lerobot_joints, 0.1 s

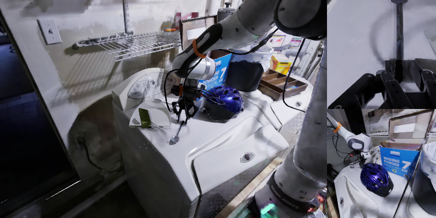R joints 7 13 -8 -128 24 125 39, 479 50 17, -21 30 -93, 83 56 -1, 35. Camera 4 521 561, 66 -48 -58, -58 -81 2
{"j1.pos": 6.8, "j2.pos": 12.8, "j3.pos": -8.4, "j4.pos": -128.2, "j5.pos": 23.5, "j6.pos": 125.2, "j7.pos": 39.0, "grip.pos": 40}

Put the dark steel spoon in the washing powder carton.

{"j1.pos": 6.6, "j2.pos": 14.6, "j3.pos": -8.3, "j4.pos": -127.4, "j5.pos": 24.0, "j6.pos": 125.9, "j7.pos": 38.3, "grip.pos": 39}
